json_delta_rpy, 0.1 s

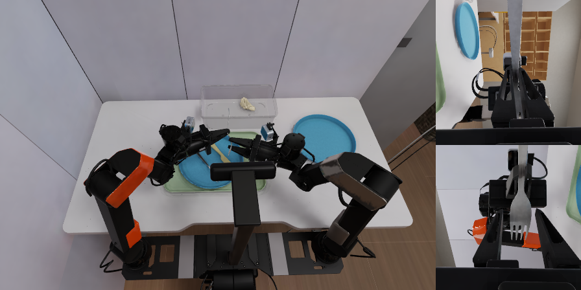R 264 -1 204, 36 93 0, 0 1 -100, 40. L 312 14 202, 41 -91 0, 0 0 100, 8. Camera -156 49 843, 55 -1 -84, -2 -100 -1

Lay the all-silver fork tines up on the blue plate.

{"right": {"position": {"x": -0.3, "y": -1.0, "z": 1.6}, "rotation": {"roll": 0.2, "pitch": -0.1, "yaw": 0.0}, "grip": 0.44}, "left": {"position": {"x": -0.2, "y": 1.4, "z": -0.4}, "grip": 0.00}}
